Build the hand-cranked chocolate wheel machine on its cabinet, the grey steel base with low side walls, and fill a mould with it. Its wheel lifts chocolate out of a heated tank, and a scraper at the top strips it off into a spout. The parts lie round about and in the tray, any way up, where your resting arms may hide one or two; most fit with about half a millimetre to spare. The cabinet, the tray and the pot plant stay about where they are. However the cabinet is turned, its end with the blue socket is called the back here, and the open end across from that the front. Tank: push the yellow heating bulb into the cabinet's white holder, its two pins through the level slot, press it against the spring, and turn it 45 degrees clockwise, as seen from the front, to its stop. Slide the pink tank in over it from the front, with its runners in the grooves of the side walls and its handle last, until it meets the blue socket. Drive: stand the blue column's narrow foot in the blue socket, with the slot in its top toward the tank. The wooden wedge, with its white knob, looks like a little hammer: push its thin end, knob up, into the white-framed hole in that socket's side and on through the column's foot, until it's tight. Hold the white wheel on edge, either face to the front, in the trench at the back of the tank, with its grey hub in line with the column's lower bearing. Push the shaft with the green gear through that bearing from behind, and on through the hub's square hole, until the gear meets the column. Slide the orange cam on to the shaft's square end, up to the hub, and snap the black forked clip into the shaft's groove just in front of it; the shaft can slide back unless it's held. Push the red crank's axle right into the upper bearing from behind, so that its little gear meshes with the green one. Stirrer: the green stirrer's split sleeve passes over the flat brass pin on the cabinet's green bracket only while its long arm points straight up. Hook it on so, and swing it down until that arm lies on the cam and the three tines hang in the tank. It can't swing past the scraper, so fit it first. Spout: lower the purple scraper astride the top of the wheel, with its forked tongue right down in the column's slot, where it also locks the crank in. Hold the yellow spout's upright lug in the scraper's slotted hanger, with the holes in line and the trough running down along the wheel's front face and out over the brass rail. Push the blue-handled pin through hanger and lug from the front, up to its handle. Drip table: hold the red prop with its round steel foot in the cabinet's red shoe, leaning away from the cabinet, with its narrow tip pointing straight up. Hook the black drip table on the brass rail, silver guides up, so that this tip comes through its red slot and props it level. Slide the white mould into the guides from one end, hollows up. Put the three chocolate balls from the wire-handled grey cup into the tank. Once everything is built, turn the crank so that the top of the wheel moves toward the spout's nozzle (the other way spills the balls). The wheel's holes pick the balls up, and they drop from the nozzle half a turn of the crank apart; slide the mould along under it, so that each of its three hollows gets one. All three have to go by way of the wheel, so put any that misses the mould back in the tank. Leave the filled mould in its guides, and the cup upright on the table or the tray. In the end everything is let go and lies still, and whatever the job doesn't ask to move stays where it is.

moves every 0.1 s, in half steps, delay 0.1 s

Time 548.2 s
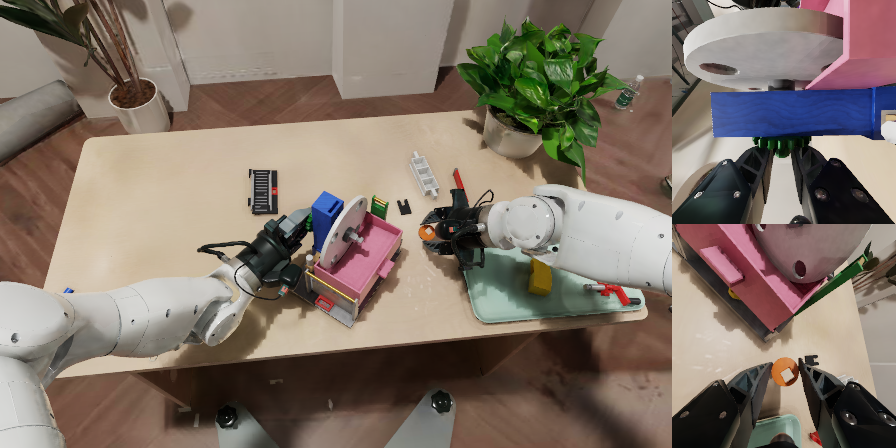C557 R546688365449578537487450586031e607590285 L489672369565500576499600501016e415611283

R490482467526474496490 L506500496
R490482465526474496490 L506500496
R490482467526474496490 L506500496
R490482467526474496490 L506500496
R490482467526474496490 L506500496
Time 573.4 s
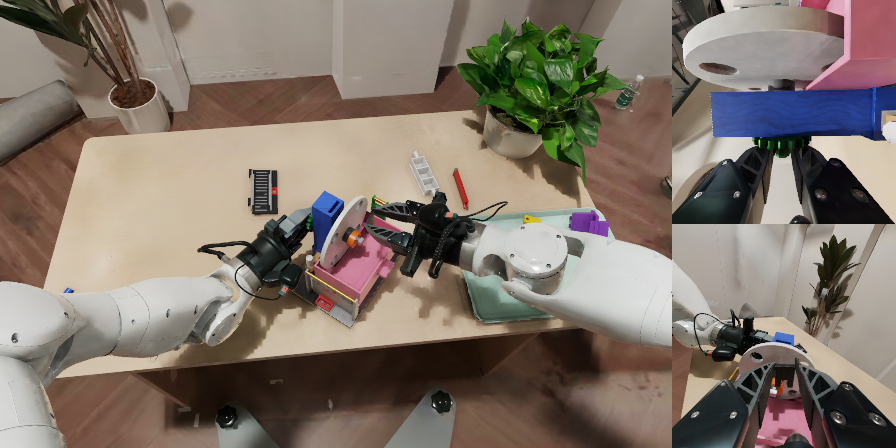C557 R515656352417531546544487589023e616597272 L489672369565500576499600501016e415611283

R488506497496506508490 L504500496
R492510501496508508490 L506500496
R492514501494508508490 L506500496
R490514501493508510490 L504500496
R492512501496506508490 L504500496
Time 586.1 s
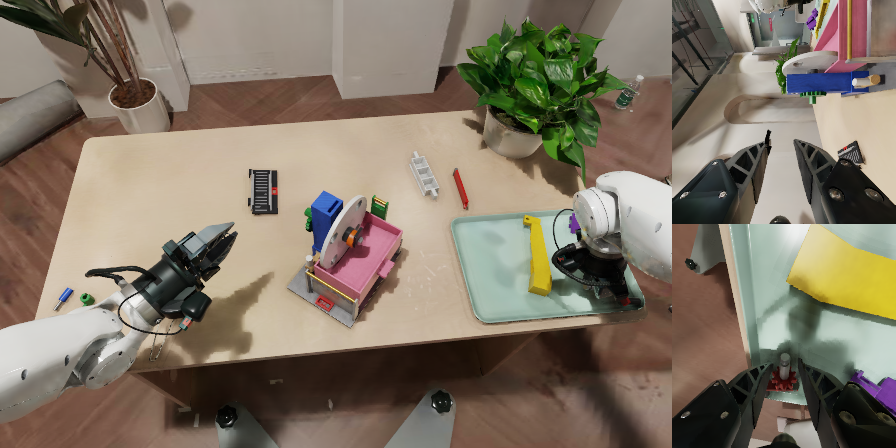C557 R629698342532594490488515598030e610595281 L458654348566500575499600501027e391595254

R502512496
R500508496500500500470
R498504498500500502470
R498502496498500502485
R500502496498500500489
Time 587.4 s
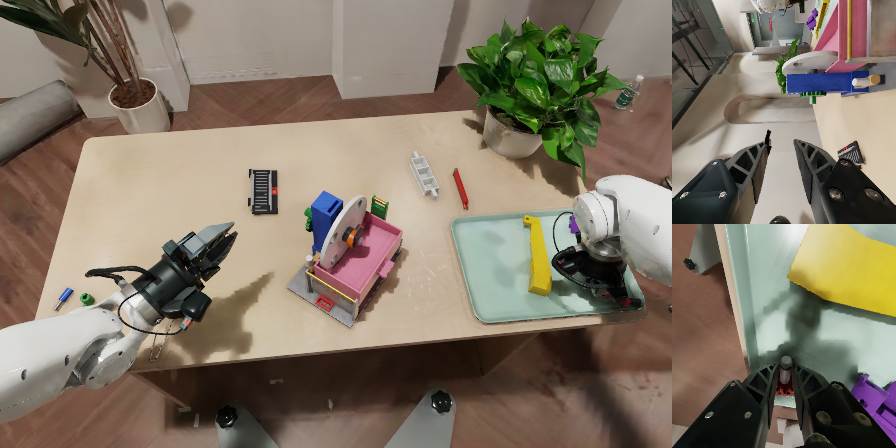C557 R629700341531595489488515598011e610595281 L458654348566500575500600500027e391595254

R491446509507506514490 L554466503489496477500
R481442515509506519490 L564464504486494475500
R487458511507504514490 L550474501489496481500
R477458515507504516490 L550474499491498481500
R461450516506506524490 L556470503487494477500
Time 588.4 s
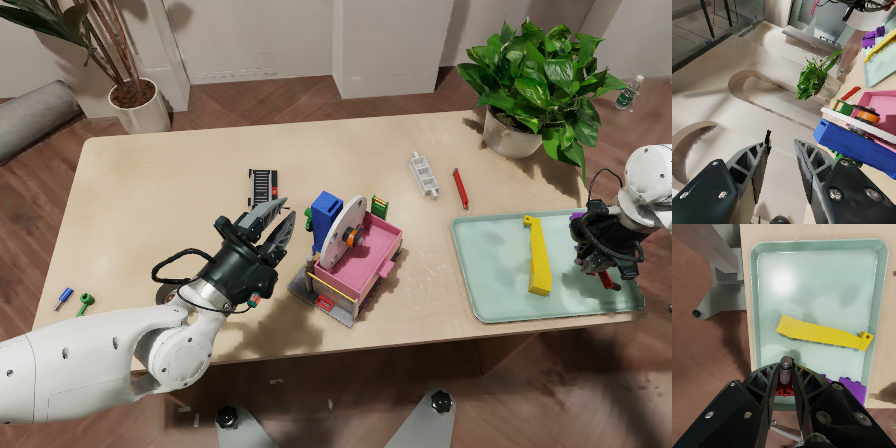C557 R614679344496600496493504600011e617589271 L483640350556494582538590480027e394597261

R451450519510508525490 L560468506486494475500
R459454517509506521490 L556468501489498477500
R459454517507506522490 L554470503489496479500
R453452519508506527490 L560468510487494477500
R461456520509506521490 L558468506489498479500
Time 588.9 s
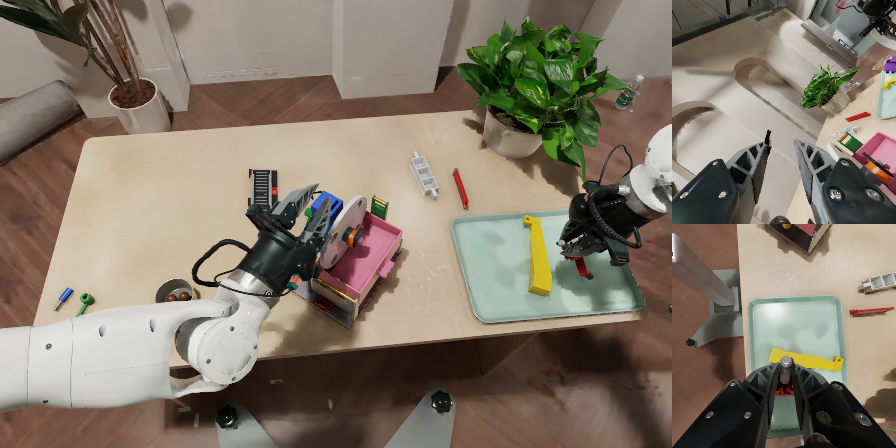C557 R601669347474597502498497600011e619588268 L497633351550494586557578472027e399600270

R459456517509506521490 L549474513489496479500e526528528
R451450519508506525490 L547478523489494479500e532534528
R461456518509506521490 L539480524491496481500
R459458517509506523490 L524488528493496486500
R451452517508508527490 L516494531493496488500
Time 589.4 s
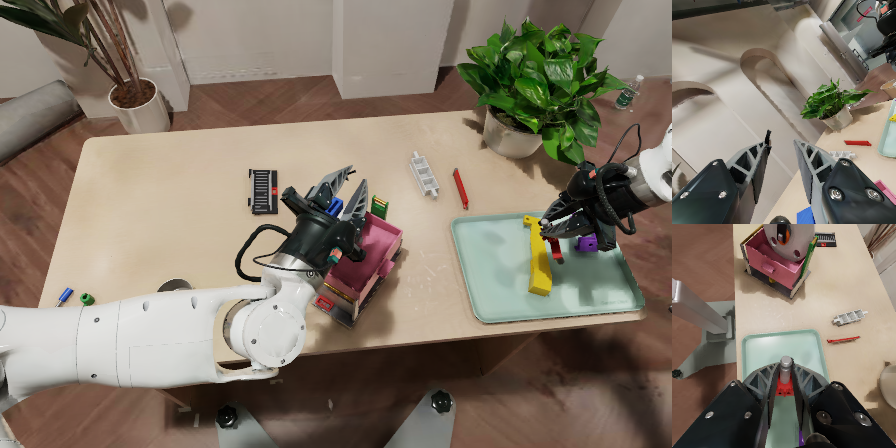C557 R589658351455589510505491599011e620588266 L508628356547494588570563467027e407606277

R459460515507506520490 L512496527495498490500
R459462515507506520490 L507498514
R451456517506506524490 L502500504
R457460513507506520490
R457460513507506522490
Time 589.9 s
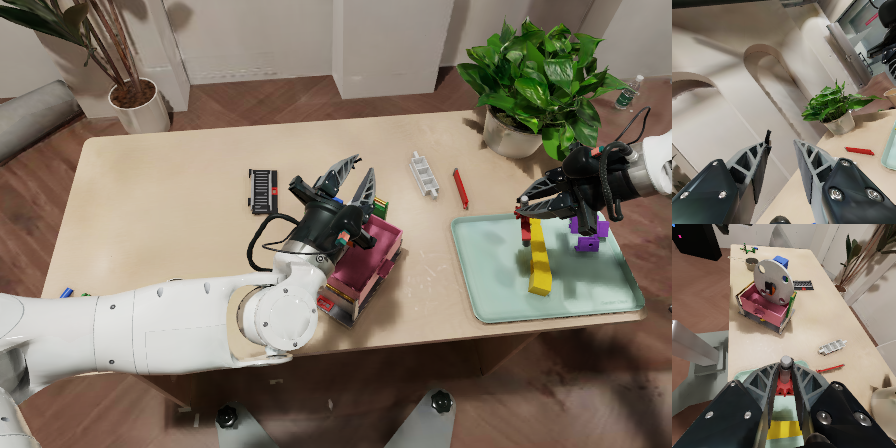C557 R576648355437576518513487598011e621588265 L510627360545494589574558466027e410607280

R451456515508506527490
R459464513507506520490
R457462511507506520490
R451456515506506524490
R457462511507504520490
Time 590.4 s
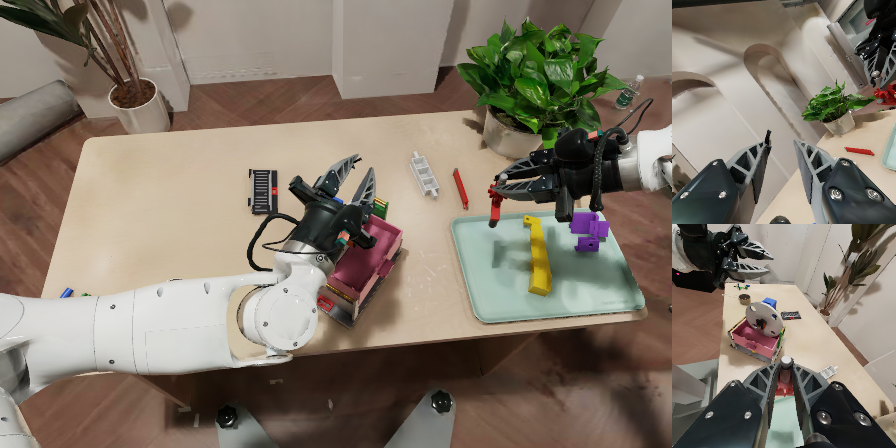C557 R563637358424559526521485597011e621589263 L510627360545494589574558466027e410607280

R455464513507506520490e502516498
R449458515506506526490e500518498
R457468509505504522490
R455468509505504520490
R445458513508506525490
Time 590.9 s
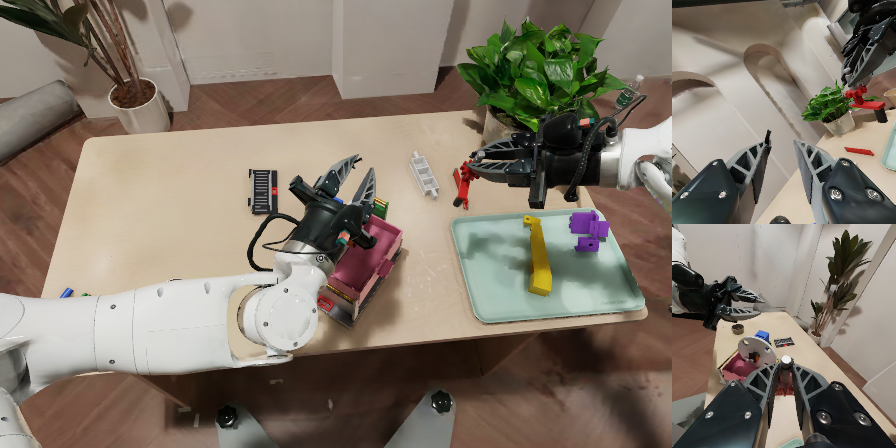C557 R551628362415540532529486595011e621592263 L510627360545494589574558466027e410607280

R451466511507504522490
R451468509505504522490
R445460513506506524490
R449466507507504520490
R447470507507504520490
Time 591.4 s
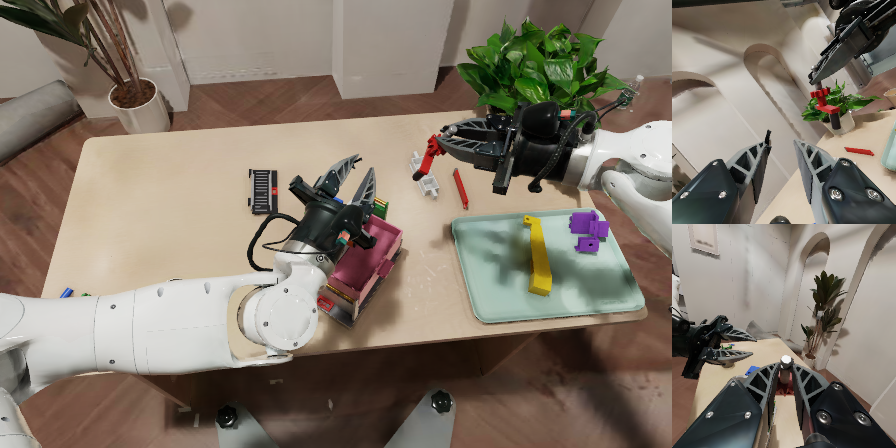C557 R538618365410519539537487592011e621593265 L510627360545494589574558466027e410607280

R445472509507504522490
R452478503505502518490
R460492500503502514490
R464498498503502514490
R468502498503502512490e494522508
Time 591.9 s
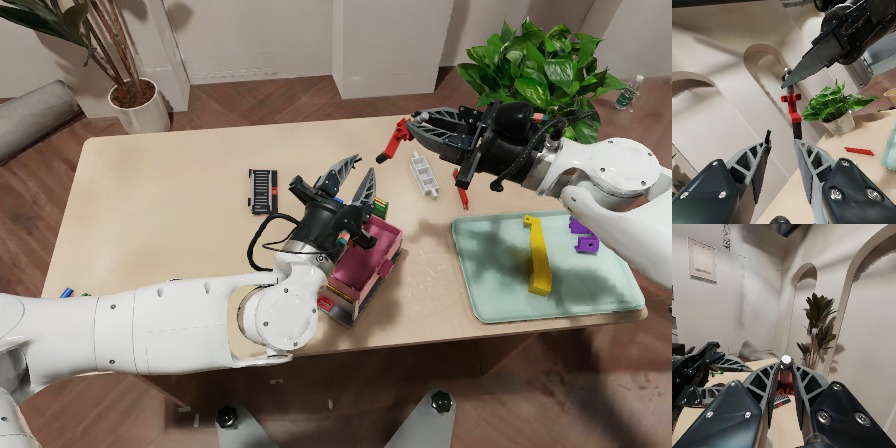C557 R527613366410501543543490590011e619596268 L510627360545494589574558466027e410607280

R478504499501502508490e496520506
R486506497502502506490
R488508497502502504490
R488508495502500504490
R488508495502500506490
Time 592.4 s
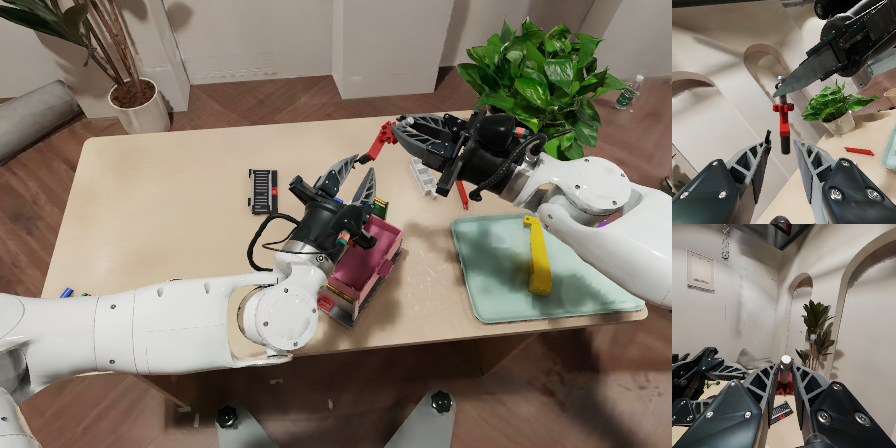C557 R522615365411494545545491589011e618599269 L510627360545494589574558466027e410607280

R490510497502502506490
R490510497
R494504498
hold
hold
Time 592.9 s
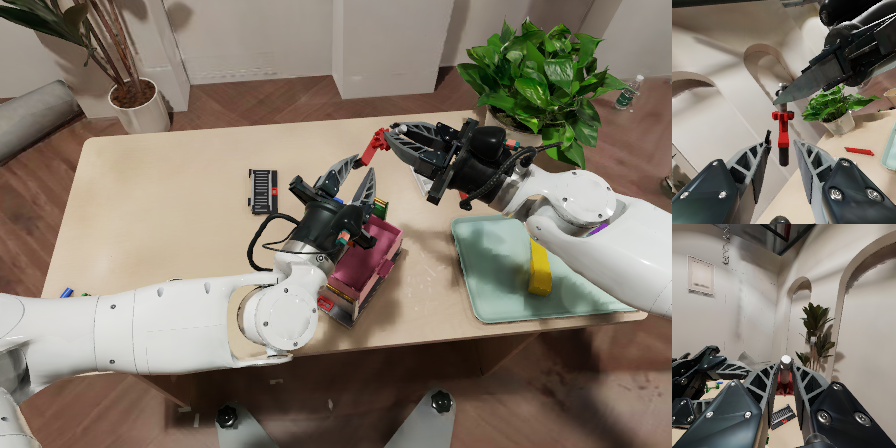C557 R520617365411491545546493589011e617600270 L510627360545494589574558466027e410607280

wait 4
L509500517
L516498531500498498500
L510496525
L511496519
L511498521
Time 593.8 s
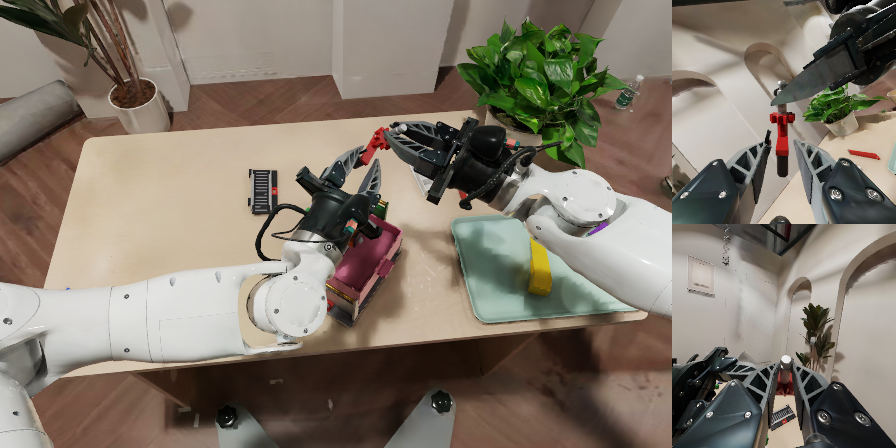C557 R520616365411491545546492588011e617600270 L513627364544494590575558467027e413608282

L511496521
L507496518
L505496510
L505496510
L507496512
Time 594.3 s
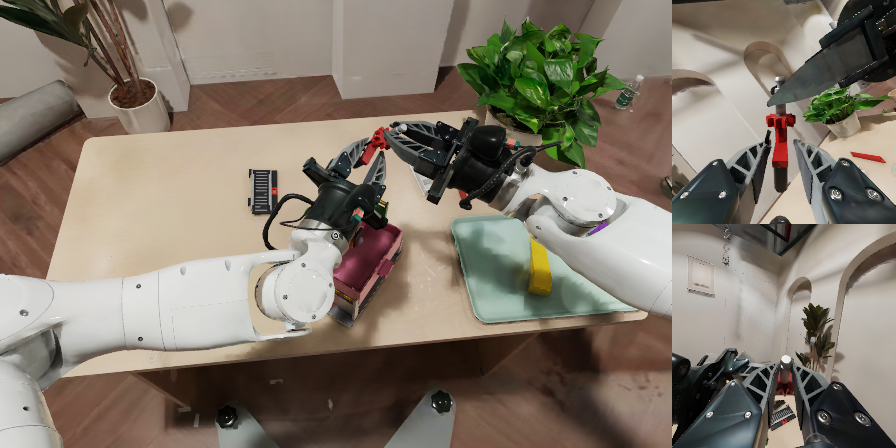C557 R520616365411491545546492588011e617600270 L515627368544494590575558467027e416608284

L507494512
L507496512
L503496508502500498472
L502496502502500498472
L502498498500502500486
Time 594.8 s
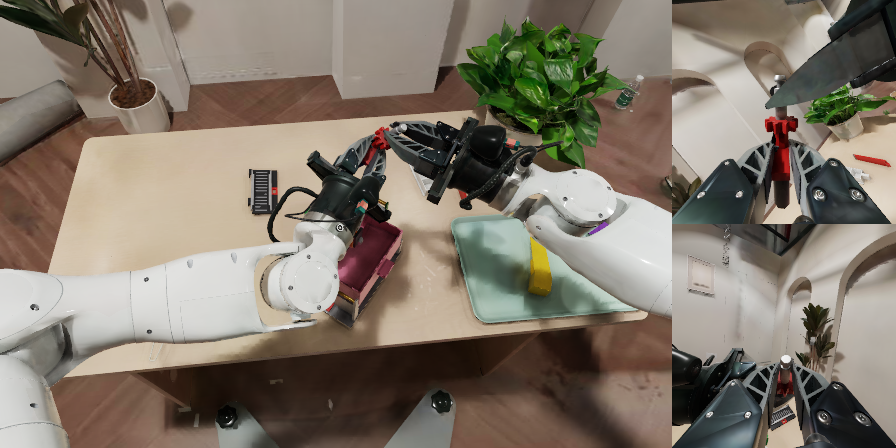C557 R520616365411491545546492588011e617600270 L516626371544493590575557467014e417608286

L502498498500502500486
L502498498500500500486
hold
hold
hold
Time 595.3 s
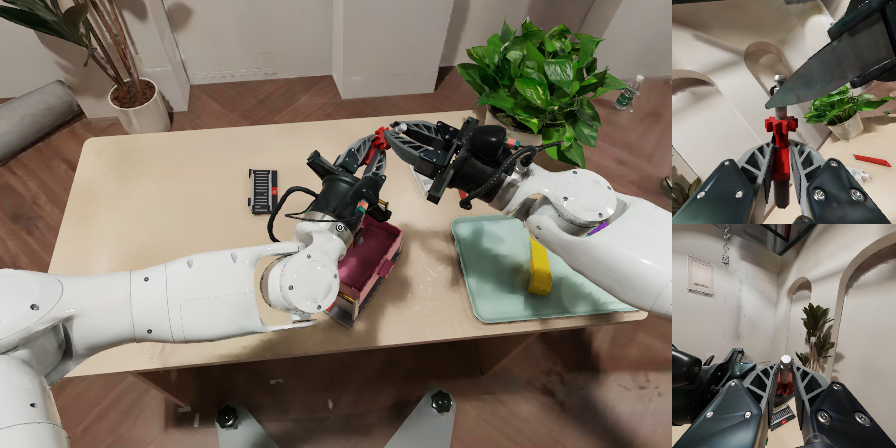C557 R520616365411491545546492588011e617600270 L516626371544493590575558467014e417608286

hold
R500502500500500502514
R500502500500500502513
R500504500500500500510
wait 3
R517502491
R535504482
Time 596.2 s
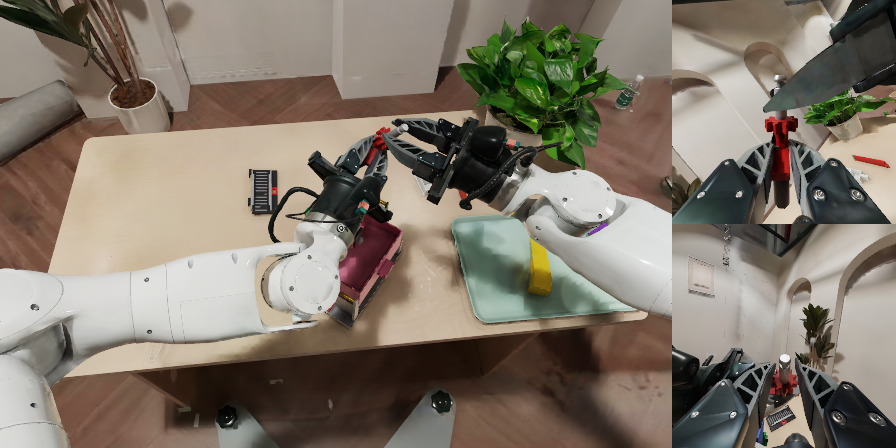C557 R521616364411490545546492588023e618600269 L516626371544493589575557467014e417608286

R556506477
R566508476
R545506487
R546506495 L484506503502502506490
R563504494 L470512504503504512490
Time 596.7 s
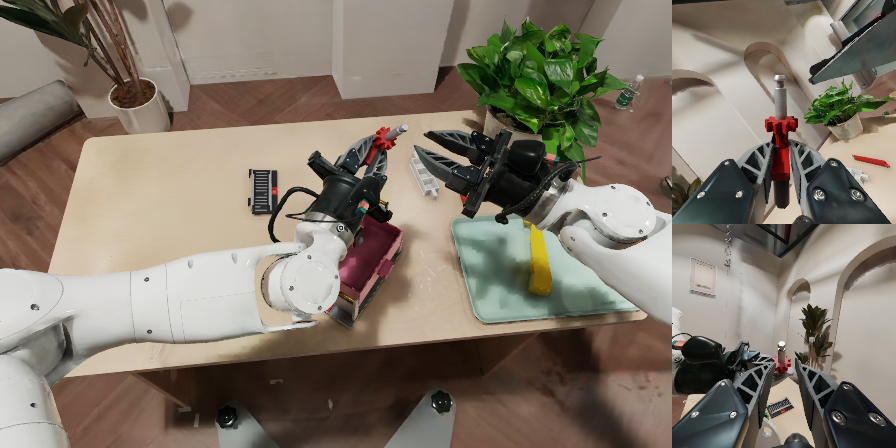C557 R532617360411490545546492589023e621599262 L516626371545494589574558467014e417608285

R566506500 L468512504503502512490
R560506502 L458518503503504518490
R560504500 L442524502504506526490
R546504501 L450518505503502518490
R534502502 L456518503503504518490
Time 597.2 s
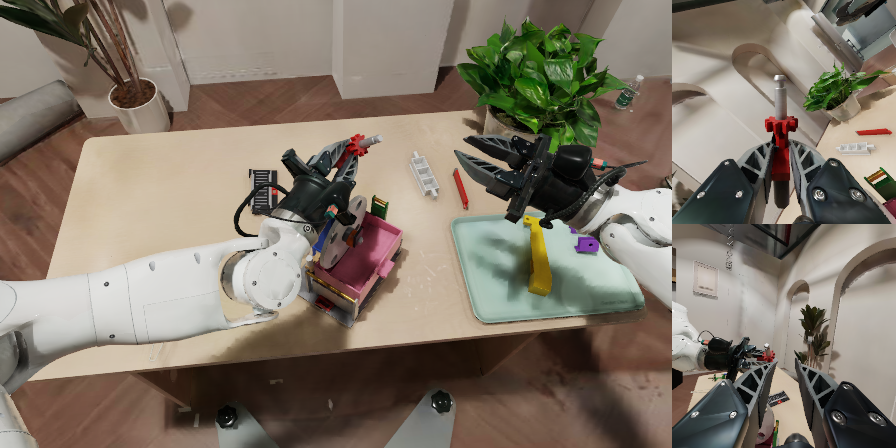C557 R547619359411490545546492589023e623598258 L505631372548499588562571467014e409603280

R530502500 L446522503504506526490
R530502502 L441522506505502522490e468494468
R516500501 L443522506505504522490e472498468
R506498500 L437526508502506526490
L441522510503502522490
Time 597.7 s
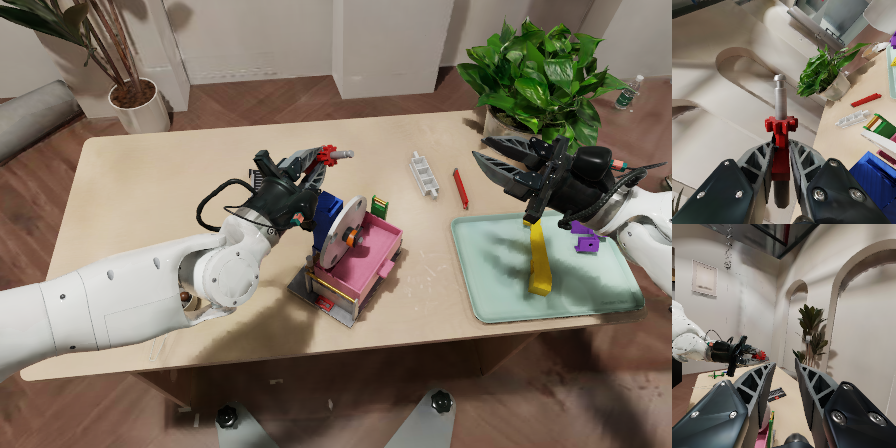C557 R552619359411490545546492588023e624597256 L492637373553507585544584466014e402600274

L443524510505502522490
L441532508504506526490
L443528510505504522490
L449532513505504522490
L449542517504504526490
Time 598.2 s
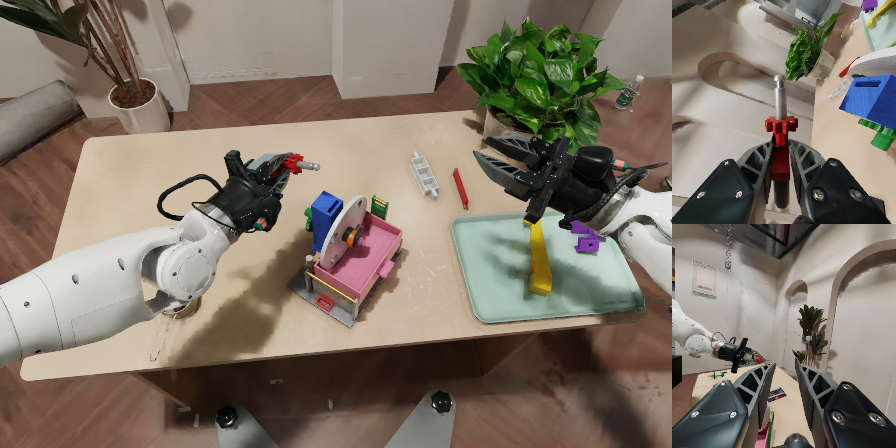C557 R553619359411490545546492588023e624597256 L478644376554515583523592469014e399597269

L453538517503502522490
L467544522503504522490e506514504
L478550525504506524490e511518515
L483546523503504520490
L499538512503504518490
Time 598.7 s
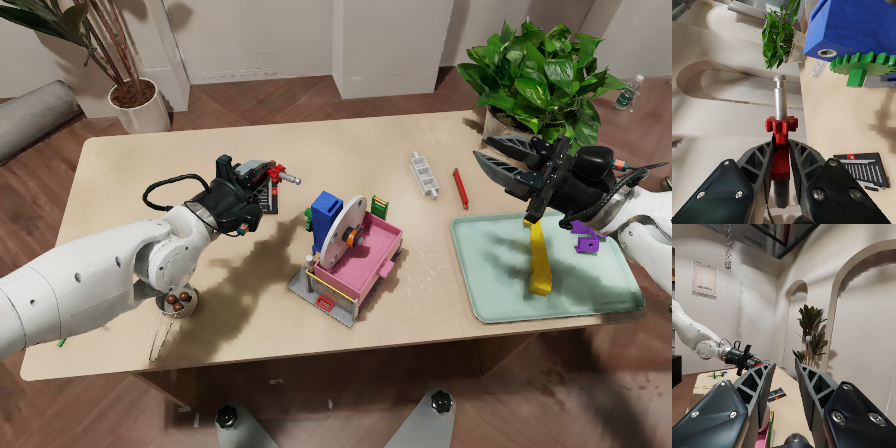C557 R553619359411490545546492588023e624597256 L469655381553523582501596472014e400598271

L508536504501504516490
L512532501501502514490
L506520500501502510490
L512512493500502506490
L513506491500502506490
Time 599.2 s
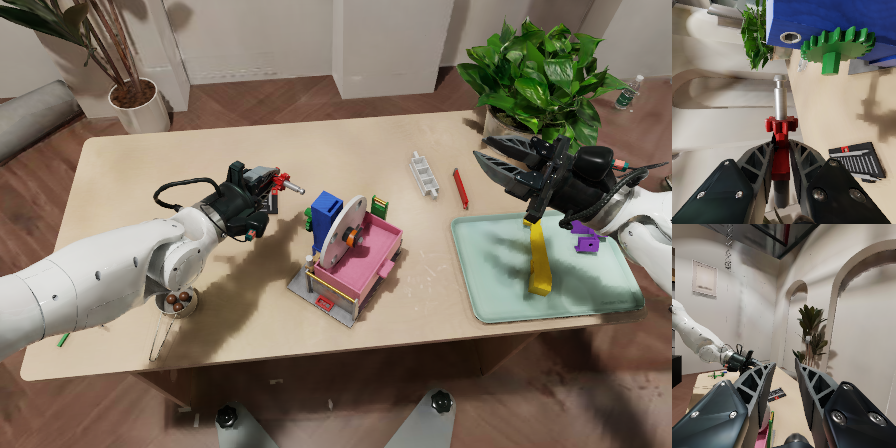C557 R553619359411490545546492588023e624597256 L471661382551529581488596474014e402599274

L519500489502504506490
L515500491
L517502489500502504490
L515502489500502506490
L512500493
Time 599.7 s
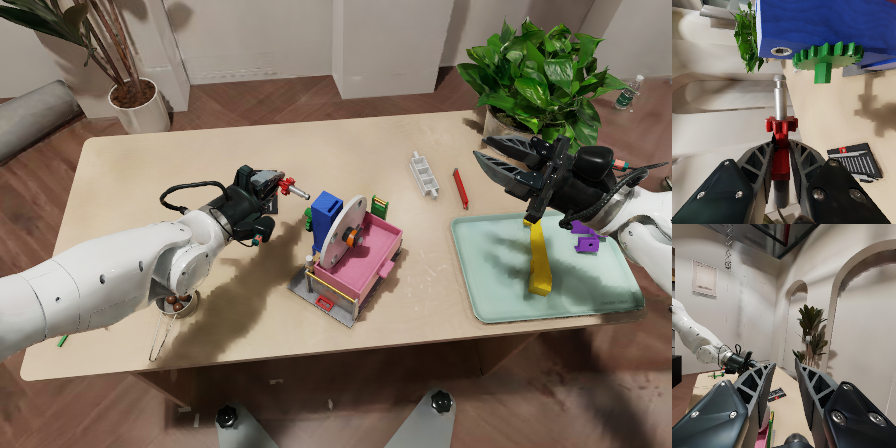C557 R553619359411490545546492588023e624597256 L473662381551531581483595474014e403598274

L506500496
L504500496
L502500496
hold
hold
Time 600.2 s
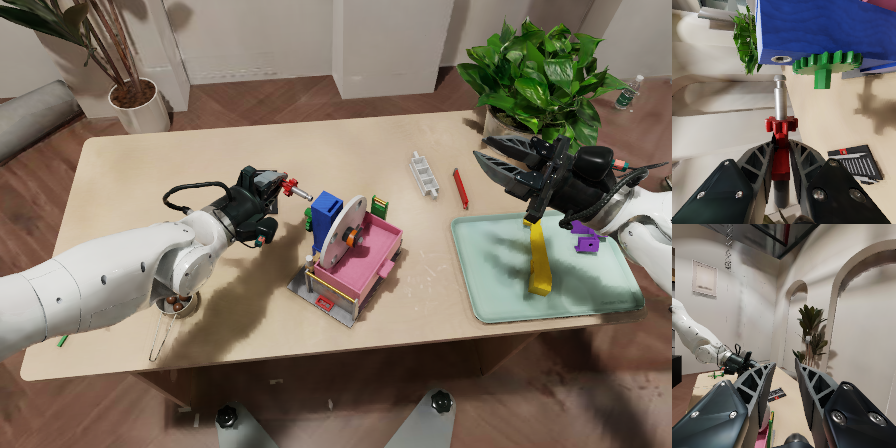C557 R553619359411490545546492588023e624597256 L474662380551531580482595475014e403598275

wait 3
L504502496498500502490
L508504495494502502490
L508502495
L506498496
L506500496
hold
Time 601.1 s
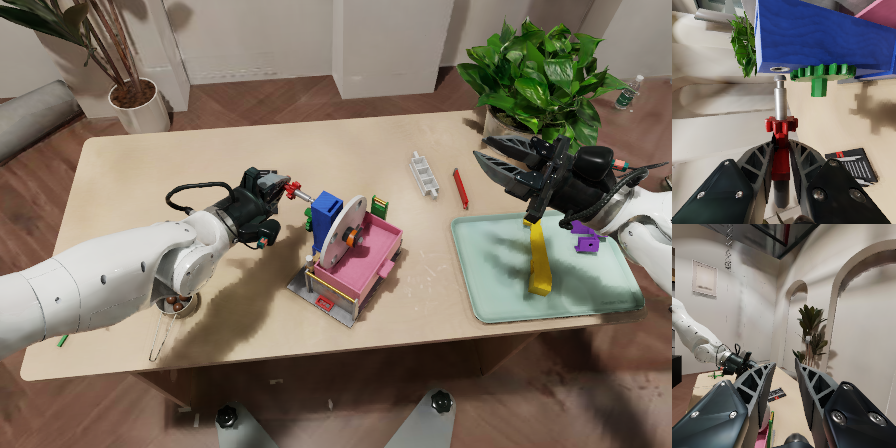C557 R553619359411490545546492588023e624597256 L476662379551534579481594472014e403597275

hold
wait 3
L502500498
L504500498
L502502498
L502502498
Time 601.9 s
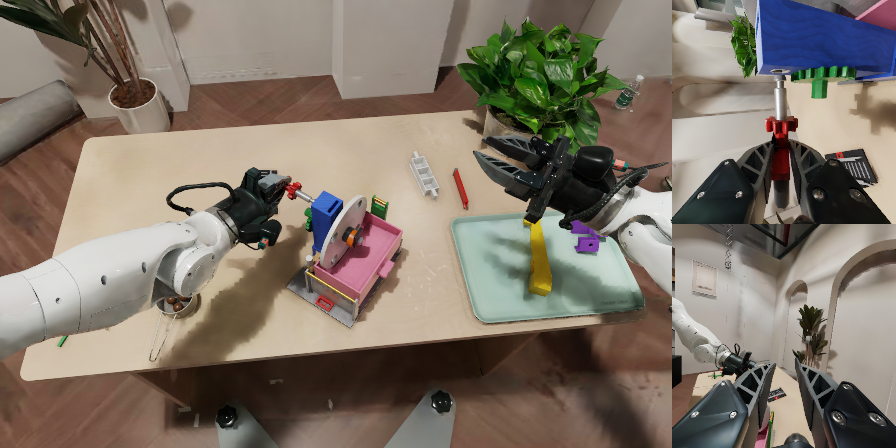C557 R553619359411490545546492588023e624597256 L476662378551534579481594472014e403597275

L504502496
L506500496
L508500495
L508500495
L510502493
L512502493
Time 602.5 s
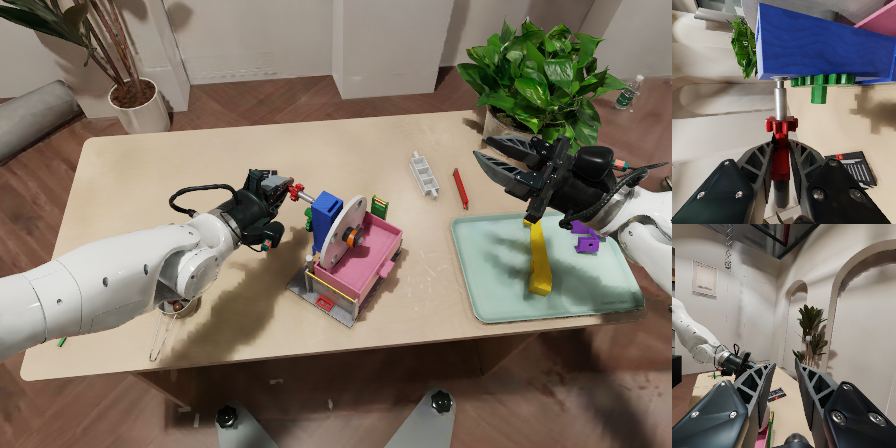C557 R553619359411490545546492588023e624597256 L478662377551534579481594472014e403597275

L512500493
L515500491
L513500491
L512502493
L512502493
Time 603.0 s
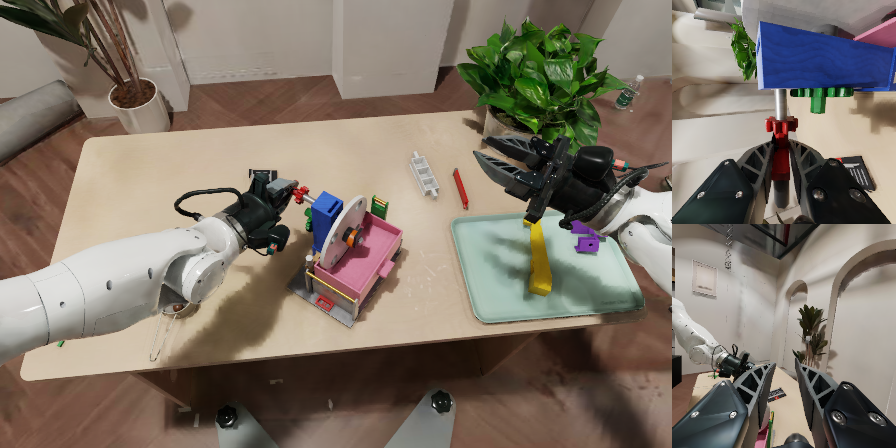C557 R553619359411490545546492588023e624597256 L480662376551534579481594472014e403598275

L515500491
L512500493
L512500493
L512500493
L512500493
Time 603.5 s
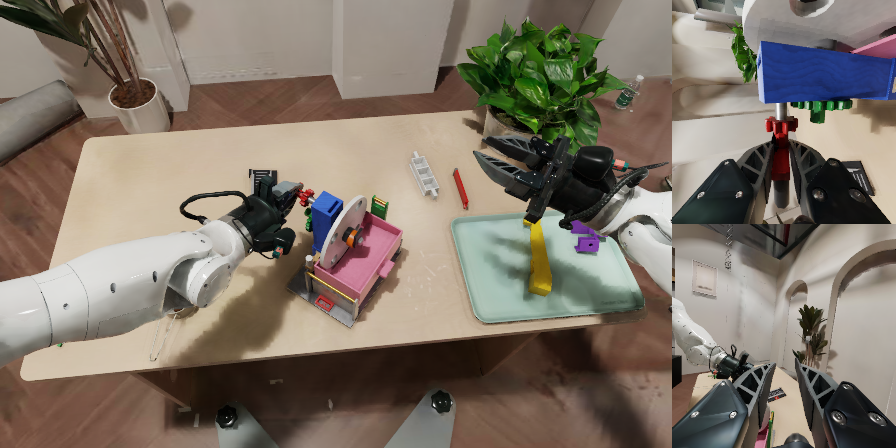C557 R553619359411490545546492588023e624597256 L482662374551534579481594472014e403598275

L508502495
L508502495
L510502493
L510502493
L508502495
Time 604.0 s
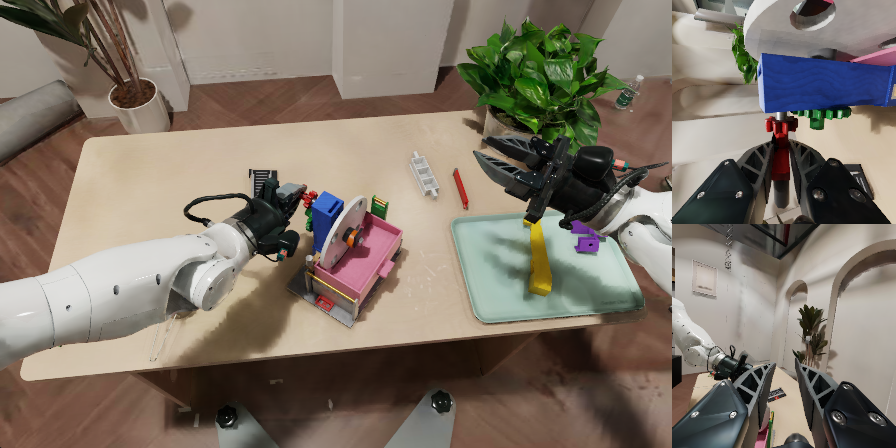C557 R553619359411490545546492588023e624597256 L484662373551534579481594472014e404598275

L508500495
L508502495
L508502495
L508500495
L508502495
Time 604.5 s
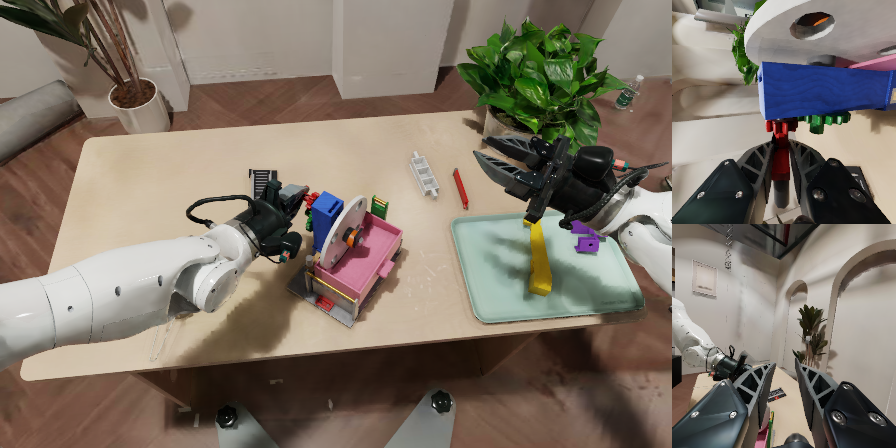C557 R553619359411490545546492588023e624597256 L485662373551534579481594472014e404598276

L508502495
L506502494
L506502496
L504502496
L504502498
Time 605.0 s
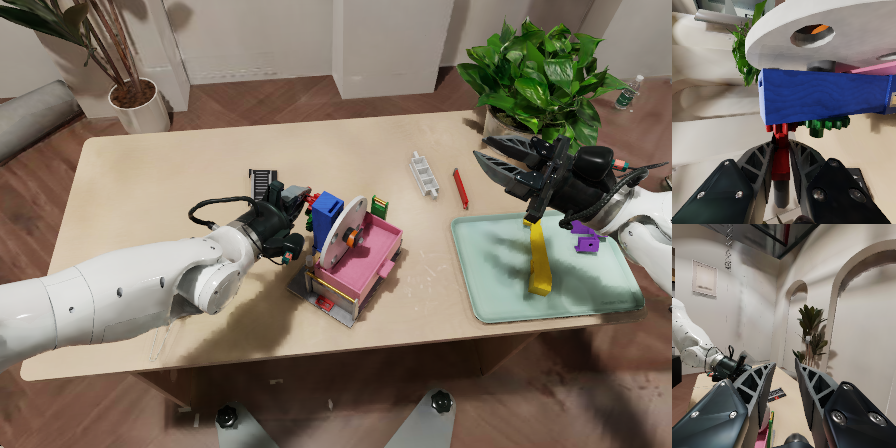C557 R553619359411490545546492588023e624597256 L486662372551533579481594472014e404598276

L504500498
L504502498
L502502498
hold
L502500498500498500514
L502500498500498500513
L502500498500500500509
L496498504
L496498504
L496498504
L485490485
L474484466
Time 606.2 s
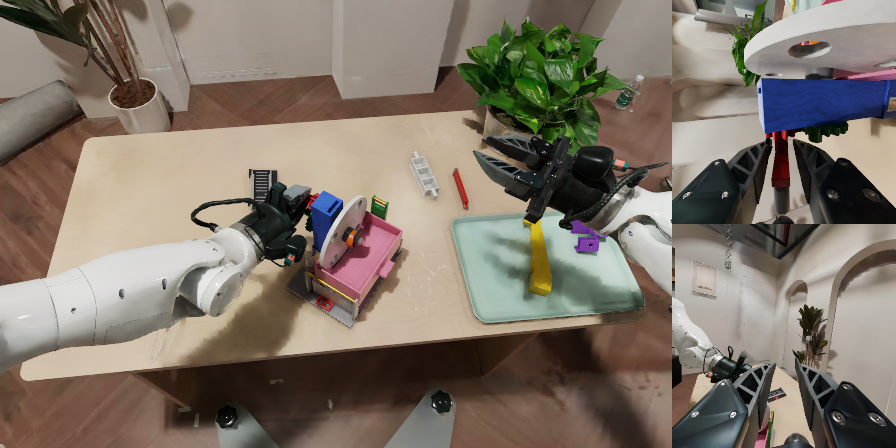C557 R553619359411490545546492588023e624597256 L486662371551534579481594472025e403598275

L471482452
L471482448
L479480455
L488482461
L512476467500500500493
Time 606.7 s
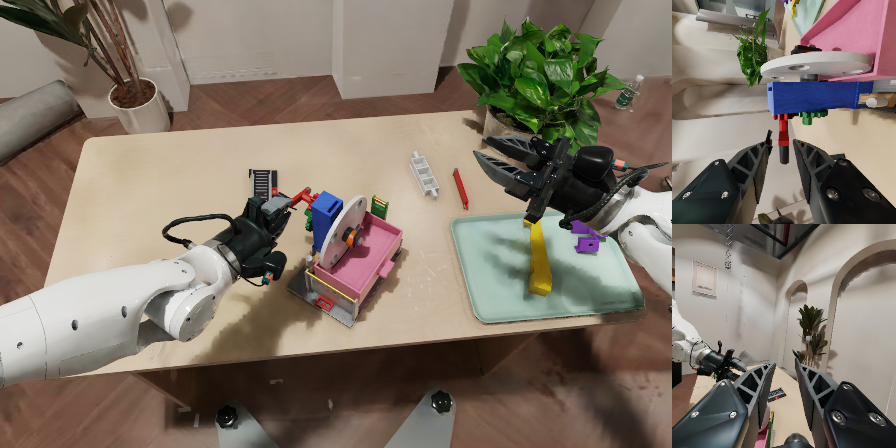C557 R553619359411490545546492588023e624597256 L480657361550534580481594472025e396595265

L532472472500500500493
L532470468
L520472465
L487482457e477504450
L463490448e469504424
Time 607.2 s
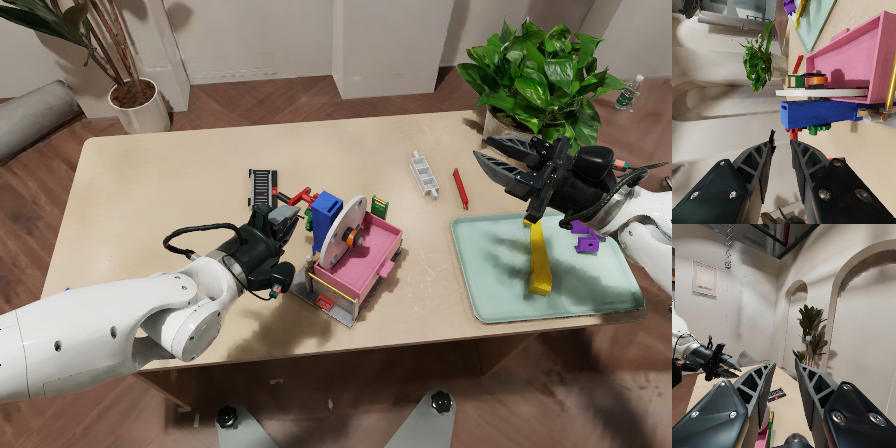C557 R553619359411490545546492588023e624597256 L483651352550533580481594472019e393593260

L466496464
L466498466500504506500
L455498457501506514500
L445498454501504516500
L447498455501506516500
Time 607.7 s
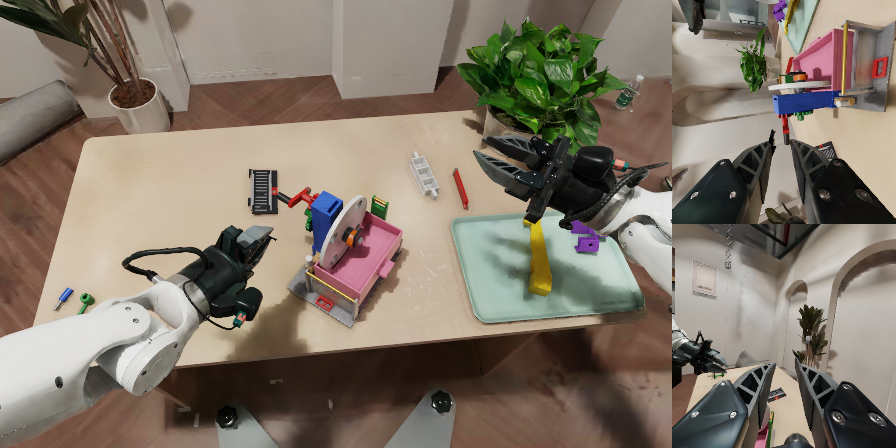C557 R553619359411490545546492588023e624597256 L472650342550537578473593474019e388593242

L443500456503506518500
L443500456503506520500
L464500474501504512500
L463500476501504512500
L450504465503508518500
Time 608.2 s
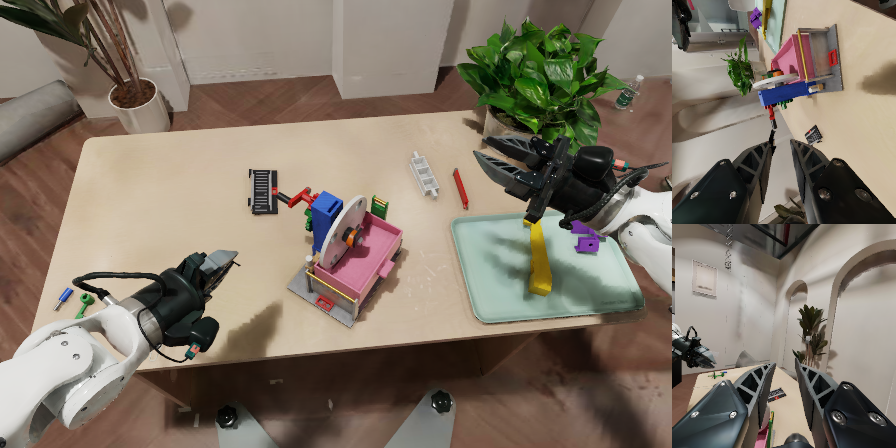C557 R553619359411490545546492588023e624597256 L460651332549543576458588477019e387593221

L440504462503506520500
L461504476501502512500e509490458
L463508478503504512500e508484468
L452516469503508518500
L438522466501506520500
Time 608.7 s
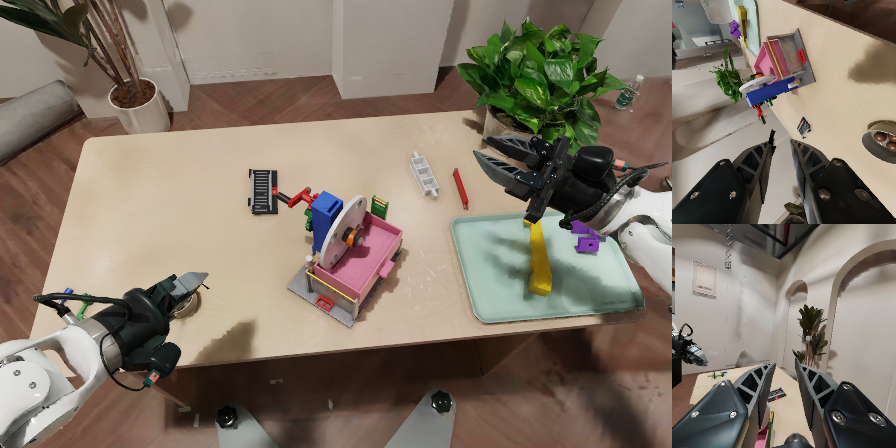C557 R553619359411490545546492588023e624597256 L448653323546549574443581482019e389592208

L459512479501502512500
L461518484501502512500
L451532475503508518500
L440538472503506522500
L461526482499502512500
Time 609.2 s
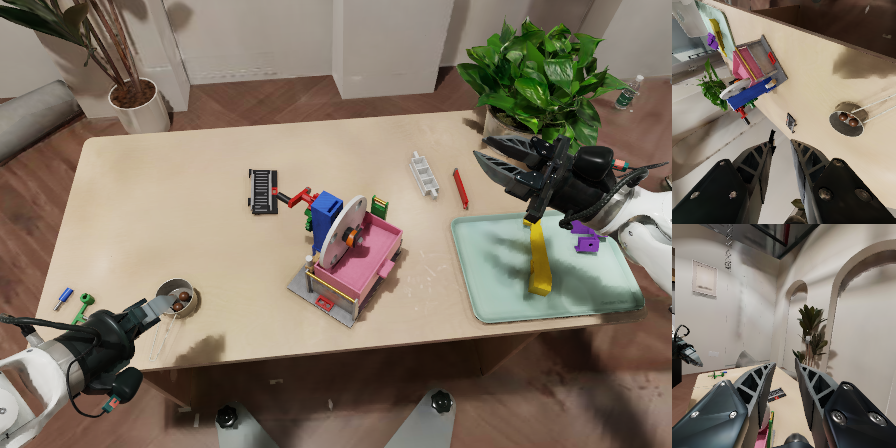C557 R553619359411490545546492588023e624597256 L436659317542554573430571488019e392590200

L469532486499504512500e498486506
L459548485501506518500e495484514
L451556485501506520500
L471536488501504512500
L473538490501504512500
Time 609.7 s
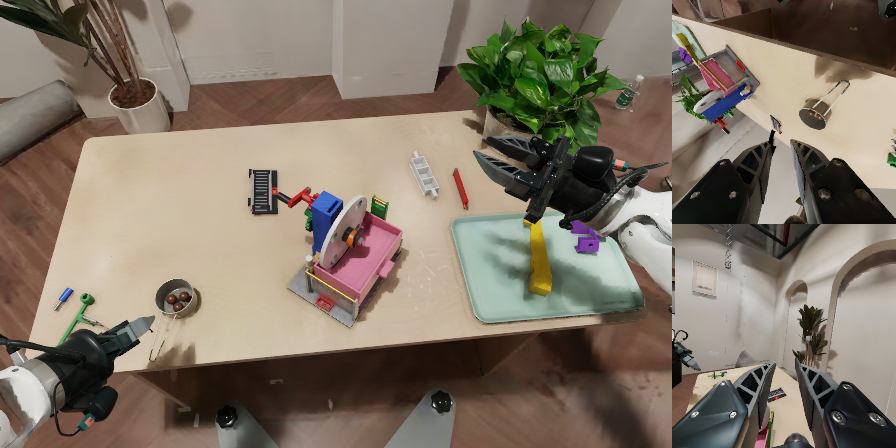C557 R553619359411490545546492588023e624597256 L425669313537559572420560492019e392588201

L466552492501508518500
L461558490501508520500
L476534493499504512500
L484532495500502508500
L486536501501504510500
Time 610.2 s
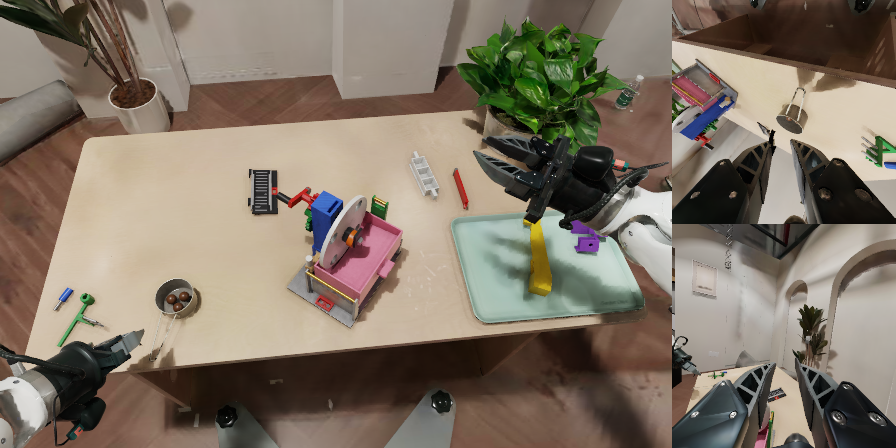C557 R553619359411490545546492588023e624597256 L418679312532562571413548497019e390588205

L486536499499504510500
L488528499500504508500
L490520499500502506500e495496520
L498516504500502504500e495496522
L503512510500502504500
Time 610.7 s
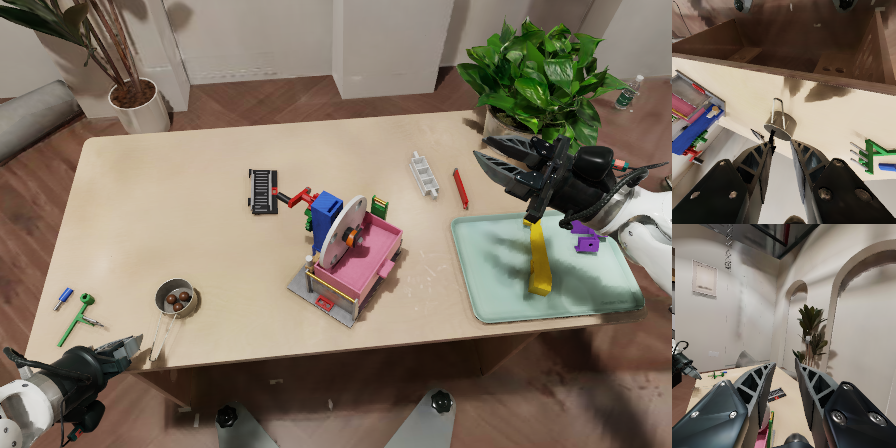C557 R553619359411490545546492588023e624597256 L415686312530564571409542500019e389589210

L503512510500502504500
L501510510502502504500
L501512508502502506500
L504514506
L504508502
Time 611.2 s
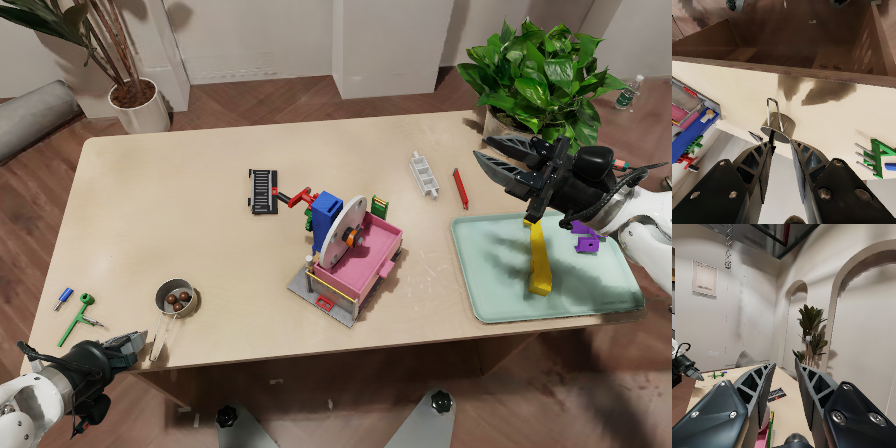C557 R553619359411490545546492588023e624597256 L415688315528565571408538502019e388590214

L500504498
hold
hold
L507516514498498502500
L516528529500494502500
L517520521
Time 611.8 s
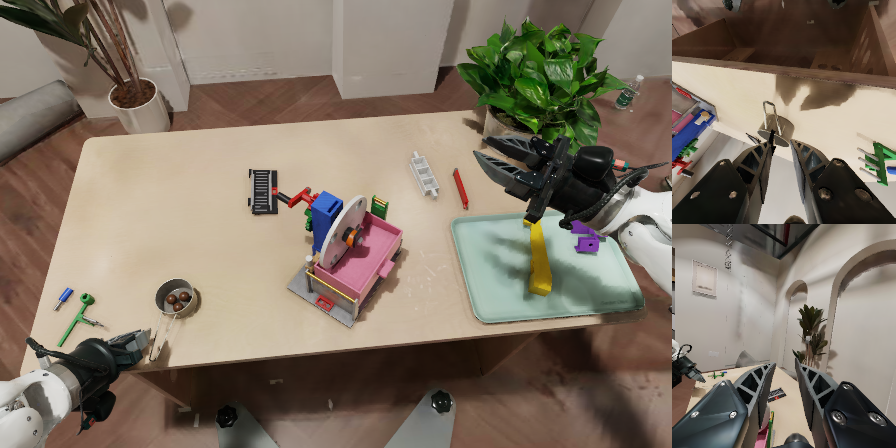C557 R553619359411490545546492588023e624597256 L416691318526565571407537500019e387591217

L511520515
L507520520498498500500
L511518521
L509516515500498500500
L505512508
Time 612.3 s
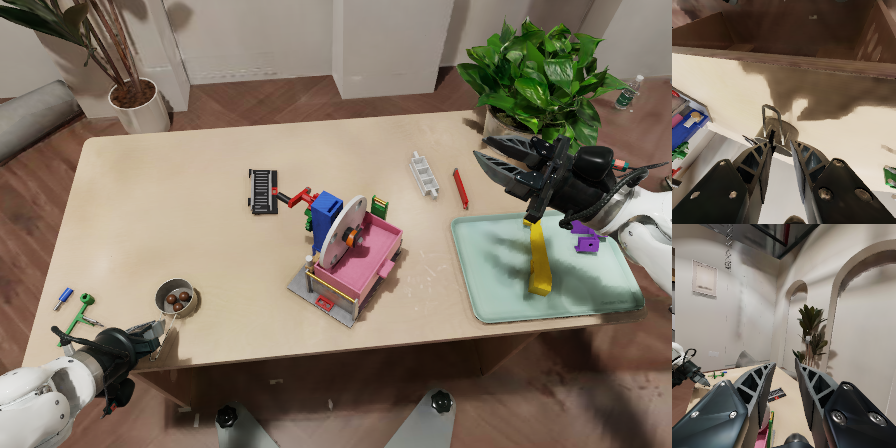C557 R553619359411490545546492588023e624597256 L419695323525565571407537498019e386594226

L506510506
L503510510
L503512510
L503512508
L503510508
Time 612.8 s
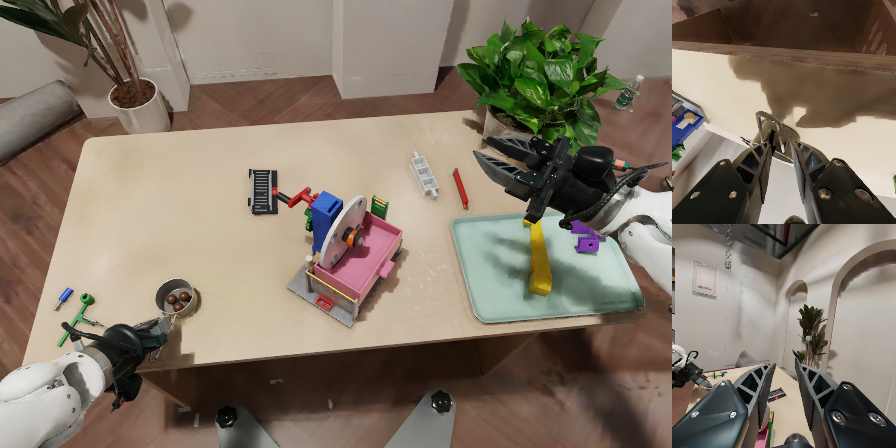C557 R553619359411490545546492588023e624597256 L420698325525565572407537498019e386595230

L502506506500500500481
L500502502500498500481
L500502498498498500494
L504502498
L504500498
